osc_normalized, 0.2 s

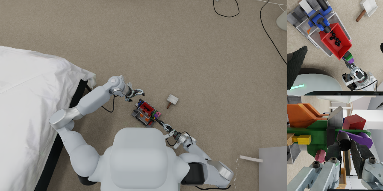R 317 -126 161, 62 78 0, 0 0 100, 17. L 448 26 311, 2 -43 -90, 29 -86 42, 101. Camera 43 -14 1495, 34 0 -94, 1 -100 0

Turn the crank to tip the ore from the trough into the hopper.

[-0.031, 0.030, 0.018, 0.000, 0.000, 0.000, 0.92, 0.000, 0.000, 0.000, 0.000, 0.000, 0.000, -1.00]
